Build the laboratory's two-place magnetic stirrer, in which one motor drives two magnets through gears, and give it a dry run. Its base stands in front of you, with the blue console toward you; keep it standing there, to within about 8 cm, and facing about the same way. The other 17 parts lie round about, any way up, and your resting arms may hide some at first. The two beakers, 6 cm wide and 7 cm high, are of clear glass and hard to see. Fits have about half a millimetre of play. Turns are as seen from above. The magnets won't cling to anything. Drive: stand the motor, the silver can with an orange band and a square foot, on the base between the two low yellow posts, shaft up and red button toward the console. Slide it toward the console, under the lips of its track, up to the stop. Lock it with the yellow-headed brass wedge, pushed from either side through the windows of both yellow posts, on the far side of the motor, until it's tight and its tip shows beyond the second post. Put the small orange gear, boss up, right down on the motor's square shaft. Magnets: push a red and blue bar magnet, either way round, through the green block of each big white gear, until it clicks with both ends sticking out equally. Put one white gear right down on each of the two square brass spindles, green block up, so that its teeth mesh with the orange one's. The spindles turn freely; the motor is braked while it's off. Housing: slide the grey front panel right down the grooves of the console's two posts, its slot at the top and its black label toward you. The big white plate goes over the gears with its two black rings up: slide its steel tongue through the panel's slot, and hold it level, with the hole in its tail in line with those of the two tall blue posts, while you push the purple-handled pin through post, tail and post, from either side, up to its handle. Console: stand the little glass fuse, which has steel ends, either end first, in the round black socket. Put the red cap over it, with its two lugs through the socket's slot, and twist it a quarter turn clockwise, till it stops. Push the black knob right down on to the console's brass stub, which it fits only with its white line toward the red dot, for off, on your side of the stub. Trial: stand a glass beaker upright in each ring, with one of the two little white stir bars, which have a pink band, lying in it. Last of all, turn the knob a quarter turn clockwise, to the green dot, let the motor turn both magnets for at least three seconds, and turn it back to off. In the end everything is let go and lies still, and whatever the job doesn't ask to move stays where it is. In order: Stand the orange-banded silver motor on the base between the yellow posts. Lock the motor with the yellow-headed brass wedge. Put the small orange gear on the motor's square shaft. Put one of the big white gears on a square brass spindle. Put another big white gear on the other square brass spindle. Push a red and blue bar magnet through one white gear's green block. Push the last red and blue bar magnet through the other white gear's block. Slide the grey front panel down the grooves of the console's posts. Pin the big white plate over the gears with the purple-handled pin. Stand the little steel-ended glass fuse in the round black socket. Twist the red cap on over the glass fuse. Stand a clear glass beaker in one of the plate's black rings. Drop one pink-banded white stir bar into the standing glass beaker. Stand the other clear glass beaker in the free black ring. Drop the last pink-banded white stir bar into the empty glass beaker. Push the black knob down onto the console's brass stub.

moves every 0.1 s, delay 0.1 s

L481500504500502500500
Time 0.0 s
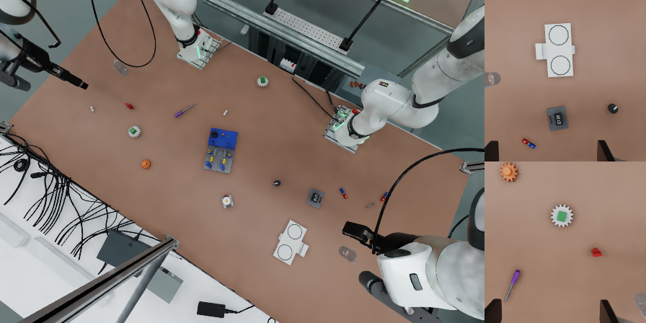C579 R354646352507599510412502547089e409579448 L577623224500600496416502554089e639575324

L463500508500505500500
L439500513500508500500
L422498514500509500500
L413498513501509500500
L411497512501509499500
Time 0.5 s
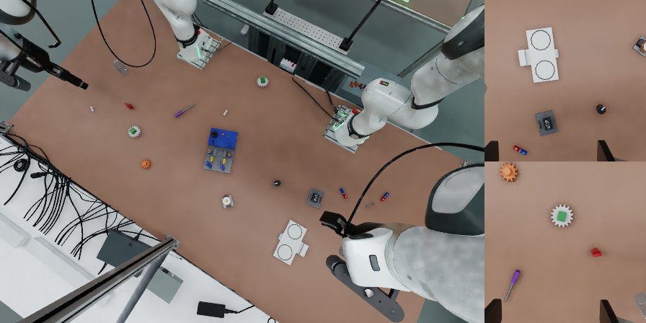C579 R354646352507599510412502547089e409579448 L560623229499600496421502562089e634577321

L413497510501509499500
L414497508501509498500
L420503506500509498500
L424510505499509498500
L436530502499509499500
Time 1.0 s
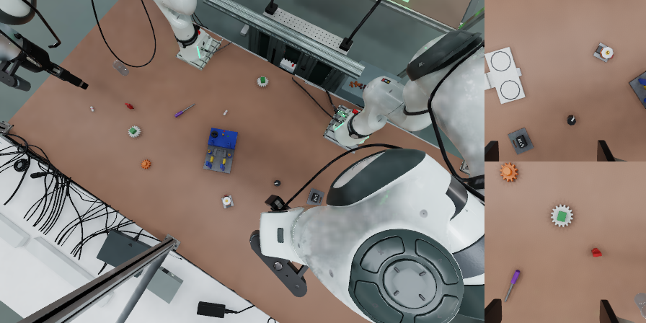C579 R354646352507599510412502547089e409579448 L528625237499600498431501573089e618585310

L448547501499509499500
L460562499499509499500
L467569499499510499500
L472573501498512499500
L474575503498513498500
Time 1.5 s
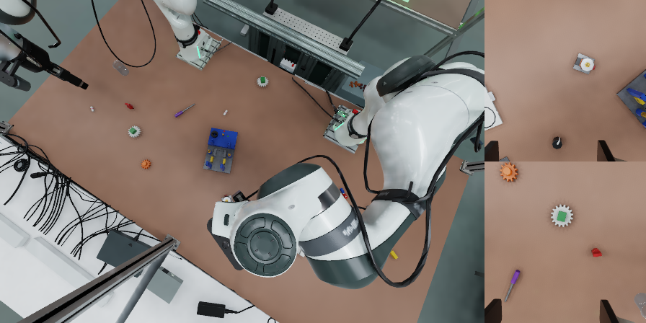C579 R354646352507599510412502547089e409579448 L507646239499600500440499580089e605594304

L474575505498513498500
L473575505498514498500
L472576504498514499500
L471576503498514499500
L471576503498514499500
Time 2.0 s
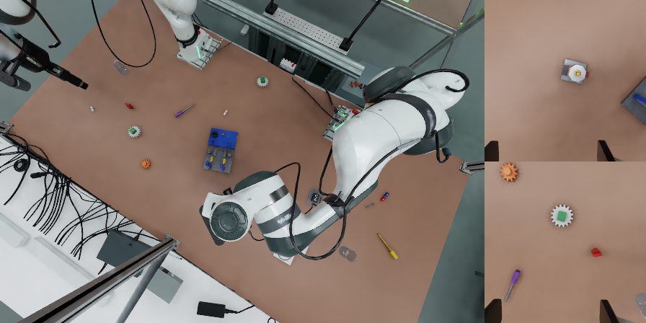C579 R354646352507599510412502547089e409579448 L496677242500600500452500588089e599601301

L470576502498514500500
L469574502498513500500
L469572501499513500500
L473559499499510500500
L477547496498508500500
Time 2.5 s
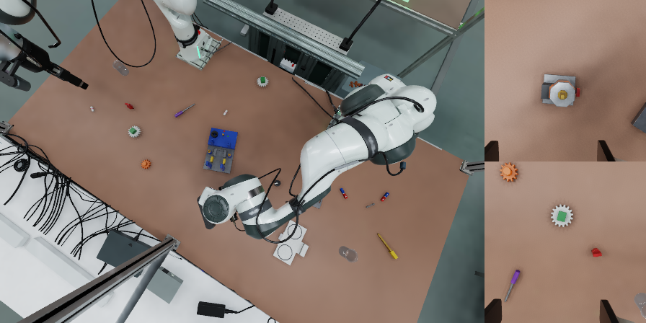C579 R354646352507599510412502547089e409579448 L487708245501600501465499594089e590613298

L483525493498506501500
L489508492497505501500
L493496492497504501500
L495492493497503500500
L496492494498503500500
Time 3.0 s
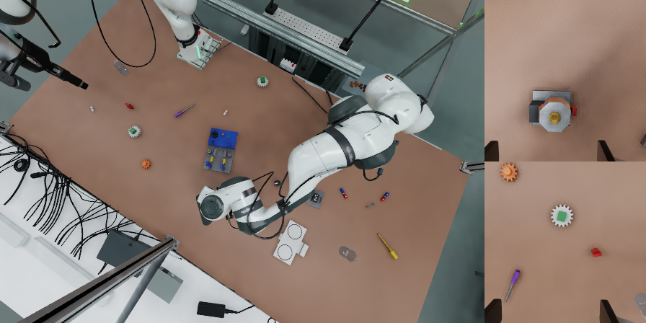C579 R354646352507599510412502547089e409579448 L483719245501600501468499595089e586622296

L498494495498503500500
L499497497
hold
hold
hold
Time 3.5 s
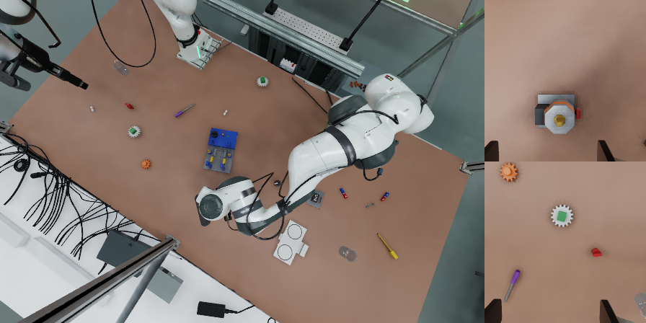C579 R354646352507599510412502547089e409579448 L482717244500600499471501596089e586622296

hold
hold
hold
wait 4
L500514500
L500529500
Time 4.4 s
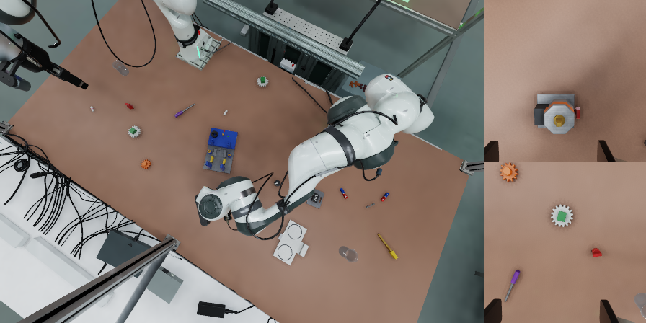C579 R354646352507599510412502547089e409579448 L482717244500600499471501596089e586623296

L499536500
L498539499
L497534498500500502500
L497527498
L498520497
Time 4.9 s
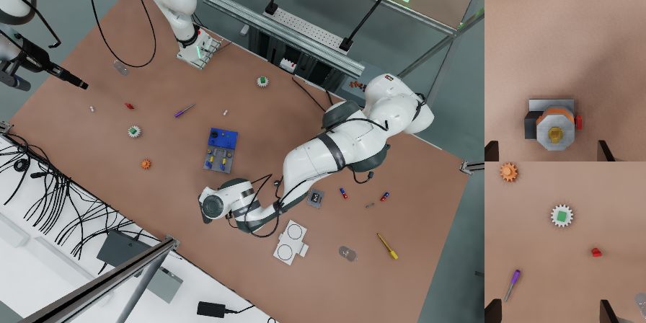C579 R354646352507599510412502547089e409579448 L482730245501600501471500596089e584628295

L498513496
L498510496
L498509496
L498509495
L498510495
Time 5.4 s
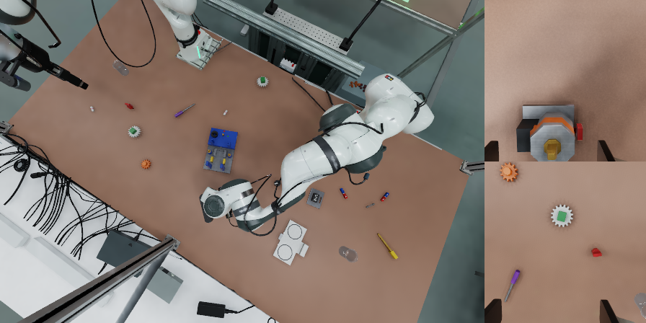C579 R354646352507599510412502547089e409579448 L482735245501600501471499596089e583630294

L498511495
L498510495
L498507495
L498504495
L498502495
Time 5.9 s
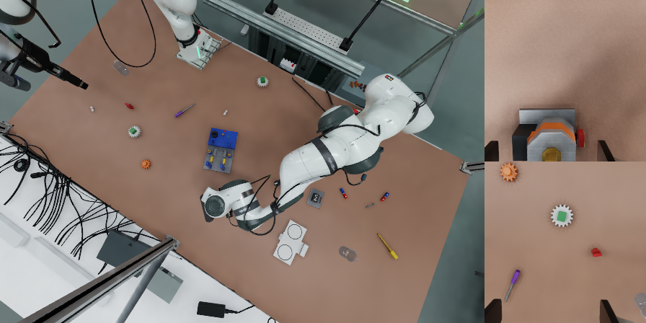C579 R354646352507599510412502547089e409579448 L482738245501600501471499596089e583632294

L499501496
L500501496
L501501497
L502501499
hold
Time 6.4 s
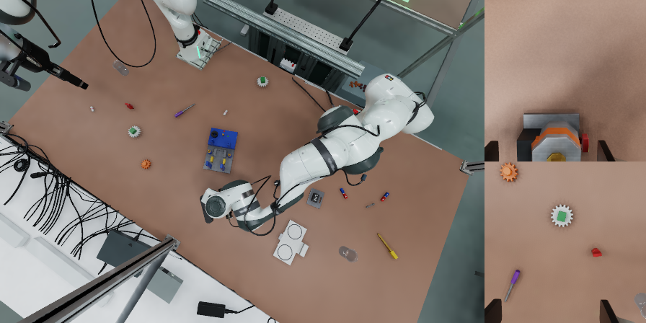C579 R354646352507599510412502547089e409579448 L481738244499600500471500596089e583632294

L501500502
L501500502
L501500502
hold
hold
hold
L501498500
L501498500
L501498501
L501498501
L501498501
L501498501
L501498501
L501498501
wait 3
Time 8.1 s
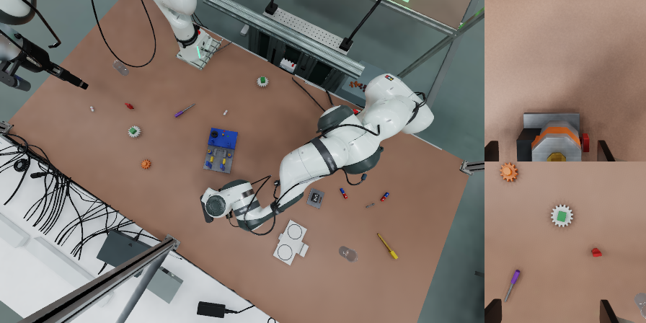C579 R354646352507599510412502547089e409579448 L481739244500600500471500596089e583632294

hold
hold
hold
L500501500500499501460
L499500500500499501460
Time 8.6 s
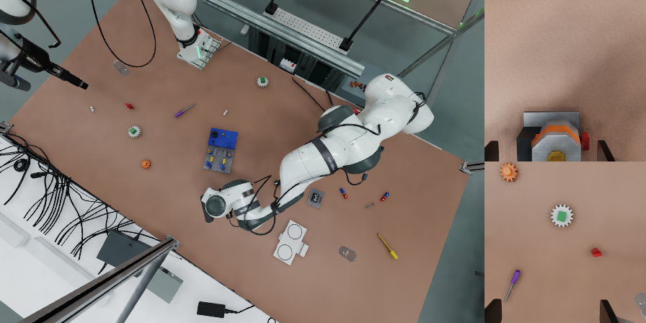C579 R354646352507599510412502547089e409579448 L482738244500600500471500596089e583632294

L500500500500499500460
L500500501500499500460
L500500501500499500460
L500501501501499500460
L499500500501499500460
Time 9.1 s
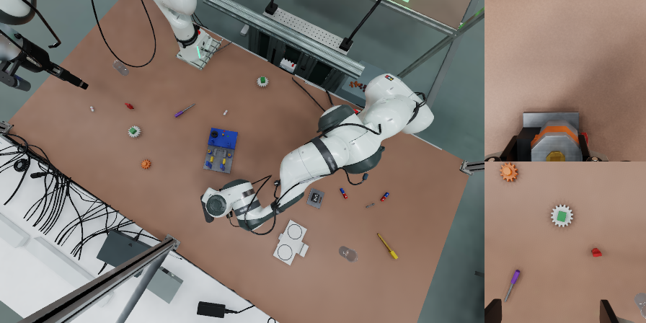C579 R354646352507599510412502547089e409579448 L482738244499600499471501596056e583631294

L499500500501499500460
hold
hold
hold
hold
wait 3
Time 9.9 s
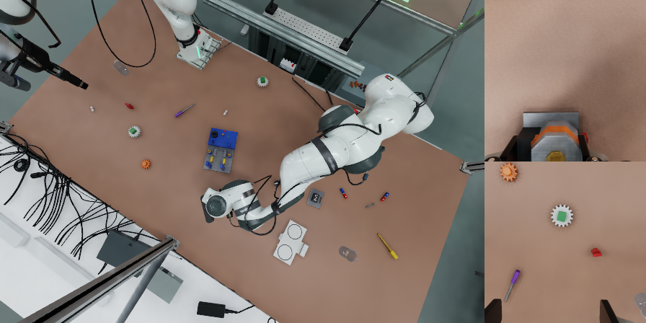C579 R354646352507599510412502547089e409579448 L482738244500600500471500596056e583631294

hold
L498501500
L497501500
L497501500
L497501500
L497501500
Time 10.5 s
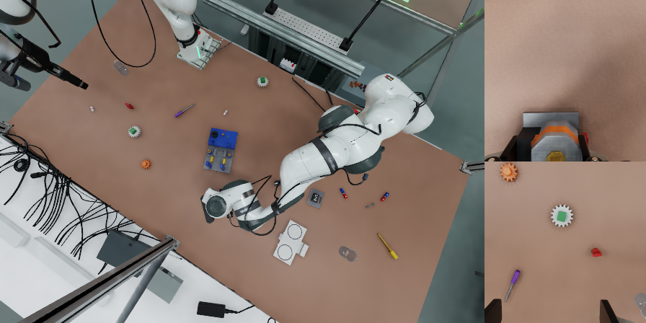C579 R354646352507599510412502547089e409579448 L482738244500600500470500596056e583632294

L498501501
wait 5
L500499500
L500497500
L501495500
L501494500
L501492500
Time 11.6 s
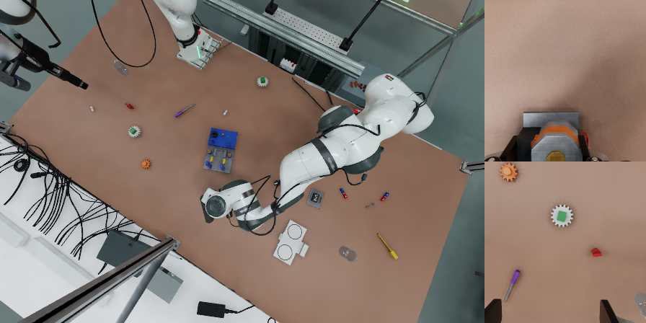C579 R354646352507599510412502547089e409579448 L481738244499600500471499596056e583632294

L501490499
L501484499
L502478499
L502462501499502500490
L502446504499503500490
L503428513499507499490
L503416520499510499490
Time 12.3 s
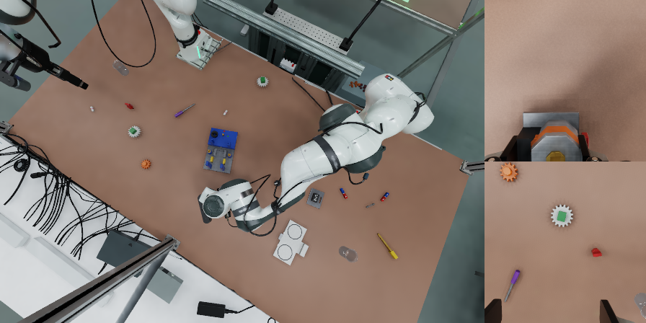C579 R354646352507599510412502547089e409579448 L480731245499600500471499596056e584629295

L503413529499514499490
L504416534499516499490
L503436548498517499490
L503454559498517498490
L502476571498517498490
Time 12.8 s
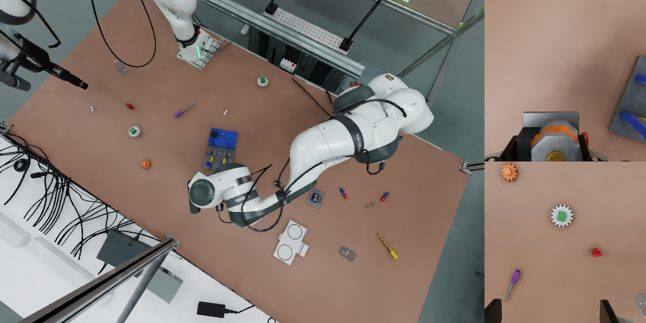C579 R354646352507599510412502547089e409579448 L476702257498600501486499599056e586617301

L501489578498518498490
L501495579497518498490
L500497577496518499490
L500504566495517500490
L501510556495517500490
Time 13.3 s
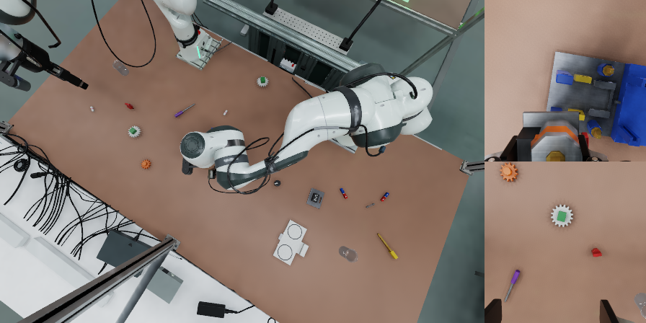C579 R354646352507599510412502547089e409579448 L471700290500600504505496600056e586610310

L504518533494513501490
L506522515494511501490
L507515499494507501490
L507506491495505501490
L505499488495504501490
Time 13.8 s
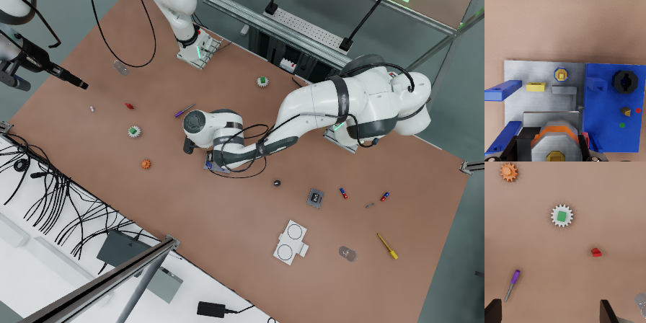C579 R354646352507599510412502547089e409579448 L470708306500600504516496599056e585609315

L504496487495504501490
L504496487495504501490
L504496488495504501490
L504496491496503501490
L505496494497502501490
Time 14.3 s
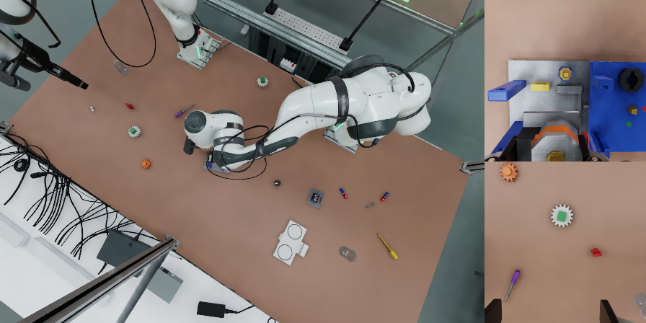C579 R354646352507599510412502547089e409579448 L470708304500600501518499598056e585609315

L505496497
L505496499
L503497500
hold
hold
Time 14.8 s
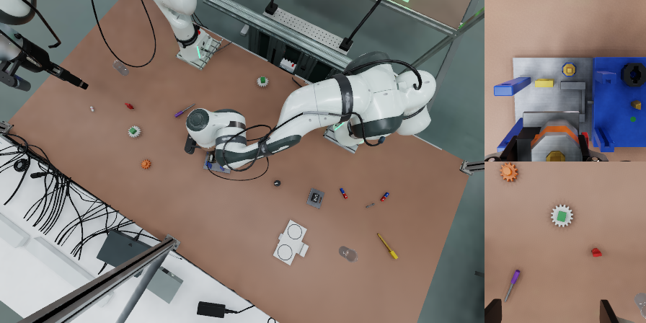C579 R354646352507599510412502547089e409579448 L471707303499600499520501598056e586607315

L499502499
L498502499
L498502500
L498501501
L498501501
L498501501
L498501501
L498501501
L498501501
L498501501
L498501501
L498501501
L496509501501500502490
L494518501501500503490
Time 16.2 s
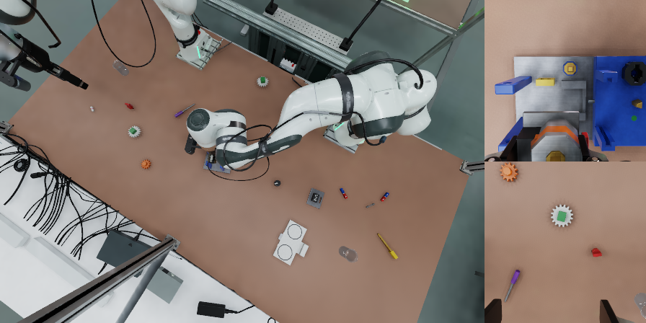C579 R354646352507599510412502547089e409579448 L472707303499600499520501598056e587607315

L493525501501500505490
L494530500501500505490
L496531499501500505490
L497529499500500505490
L497528498500500506490
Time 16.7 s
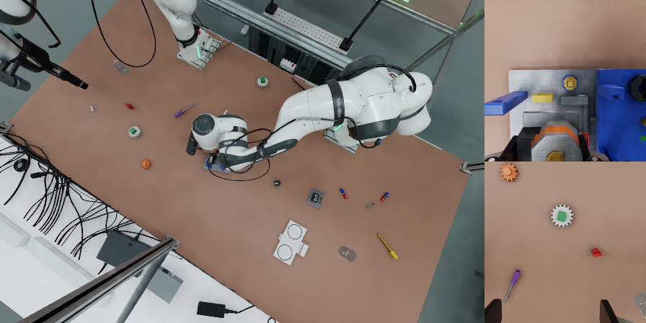C579 R354646352507599510412502547089e409579448 L468716303492600500520502598056e585609314

L497527498500499506490
L499520497500499504490
L501514496
L502508496
L502506496
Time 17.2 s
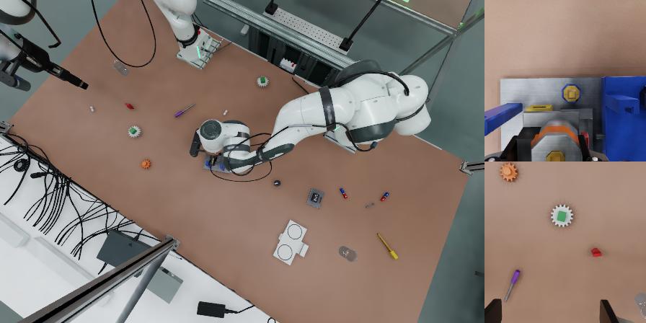C579 R354646352507599510412502547089e409579448 L466724304487599500521502598056e584611313

L502506496
L502507495
L502508496
L502508496
L501508496
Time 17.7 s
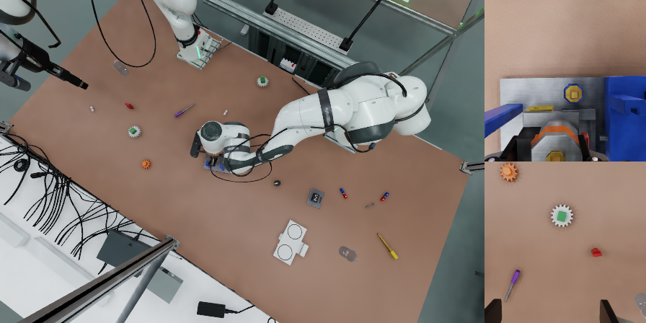C579 R354646352507599510412502547089e409579448 L466726303487599500521502598056e584612313

L501507496
L501507496
L501507497
L503506496
L504505496500499499490
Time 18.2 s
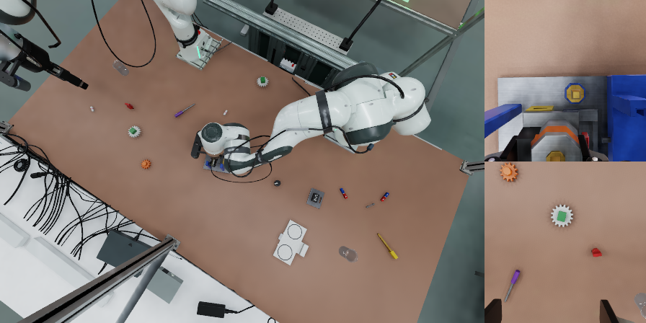C579 R354646352507599510412502547089e409579448 L466728303487599500521502598056e583613312

L506504495499499498490
L507504495499499497490
L508504495499499497490
L510505495499499496490
L512506495499499495490
L513506494499499495490
L511508492499498494490
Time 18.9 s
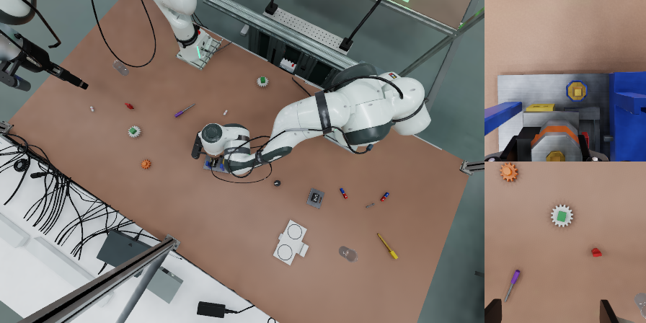C579 R354646352507599510412502547089e409579448 L467729302488599500521503598056e583613312

L508509490499498493490
L505510488498499492490
L501511487498499493490
L496510488498499494490
L495509488499499494490
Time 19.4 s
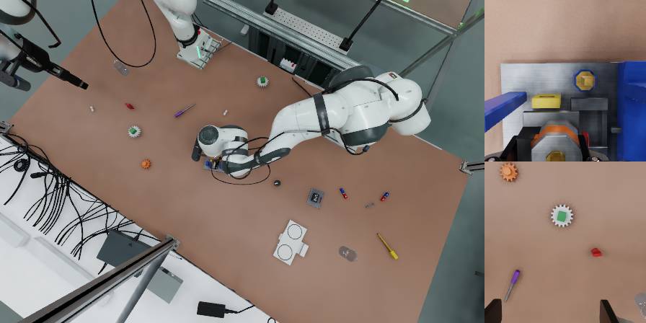C579 R354646352507599510412502547089e409579448 L469731300494600499520502598056e582615312

L496506491499500495490
L496506493499500497490
L497507495
L499508497
L500508497
